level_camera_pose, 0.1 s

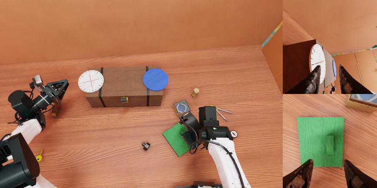R 201 821 188, -14 97 21, 84 1 55, 46. L -340 717 395, 64 8 76, 23 -97 -9, 33. Camera 909, -1 90 43, 100 1 0
R550705297486597521584501555046 L415679349564508576523403491033

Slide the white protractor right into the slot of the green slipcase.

R550705297486597521584501554045 L420687346577503564505400499034
